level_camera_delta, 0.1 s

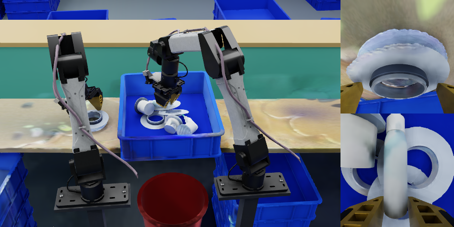R -11 791 1141, -7 100 5, 68 2 73, 26. L -280 821 1110, 34 94 -9, 31 -1 95, 89. Camera 857, 0 59 81, 100 0 0

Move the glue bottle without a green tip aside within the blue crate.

R492404510513513507497 L497483502500500500501
